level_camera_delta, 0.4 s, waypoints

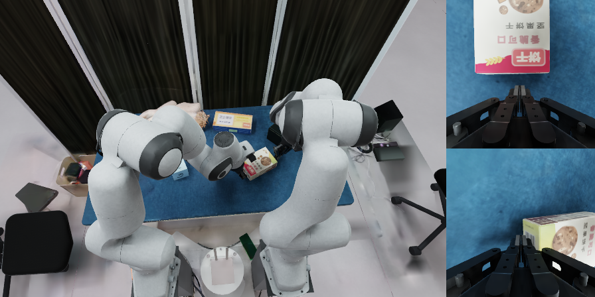R 248 1069 644, -35 91 -21, -81 -41 -43, 1. L 68 1057 554, 22 97 11, 49 -1 -87, 1. Camera 1105, -1 84 54, 100 1 0

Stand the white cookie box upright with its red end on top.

R489499497501497501499 L519502510502499499499
